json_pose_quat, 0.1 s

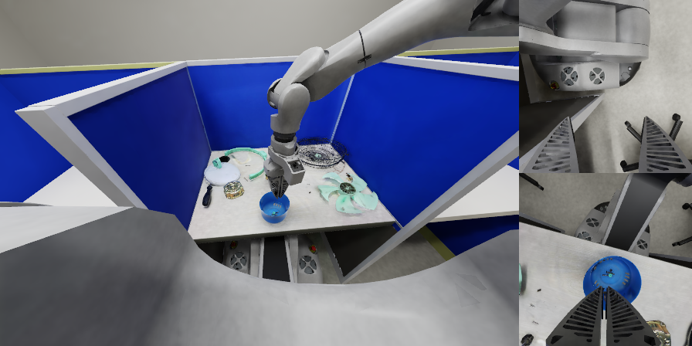R 128 -6 125, 2 1 -100, -39 92 0, 5. L -179 279 -78, 16 0 -99, -99 0 -16, 119. Base. Head 4 42. Camera -241 28 556, 75 7 -66, 6 -100 -3
{"right": {"position": [0.128, -0.006, 0.125], "rotation": [0.013, -0.199, 0.980, 0.004], "gripper": 0.005}, "left": {"position": [-0.179, 0.279, -0.078], "rotation": [0.058, -0.704, 0.706, -0.055], "gripper": 0.119}, "base": [0.000, 0.000, 0.000], "head": [0.075, 0.730]}

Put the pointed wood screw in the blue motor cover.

{"right": {"position": [0.129, 0.007, 0.123], "rotation": [0.004, -0.219, 0.976, -0.003], "gripper": 0.002}, "left": {"rotation": [0.057, -0.704, 0.706, -0.055]}}
